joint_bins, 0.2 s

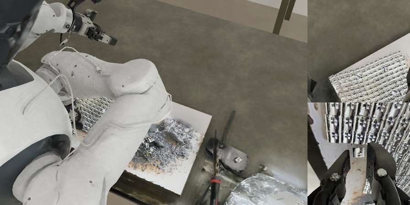R joints 9 -109 -25 -83 2 -7 68, 225 150 42, -2 -1 -100, 94 34 -2, 21. L joints 71 -53 -85 -135 55 23 -80, 455 242 248, 79 -13 -60, -16 -99 1, 120. Camera -89 -545 991, 45 48 -75, 72 -69 0

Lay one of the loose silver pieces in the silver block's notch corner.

142 140 139 114 133 118 135 45 128 128 128 128 128 128 128 255
